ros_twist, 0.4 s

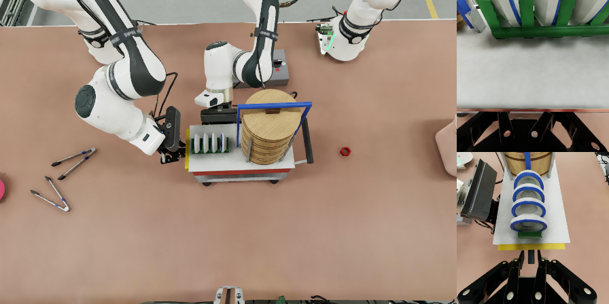R 532 -142 158, -2 42 -91, 100 3 -1, 36. L 475 -11 59, 63 2 -77, 2 -100 -1, 75. Camera 829 27 933, -35 -2 -94, 0 100 -2

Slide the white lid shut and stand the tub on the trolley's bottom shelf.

right_twist: {linear: {x: -0.002, y: 0.000, z: 0.001}, angular: {x: 0.00, y: 0.00, z: 0.00}}
right_gripper: {position: 0.000}
left_twist: {linear: {x: 0.000, y: -0.001, z: 0.003}, angular: {x: -0.01, y: 0.00, z: 0.00}}
left_gripper: {position: 0.090}
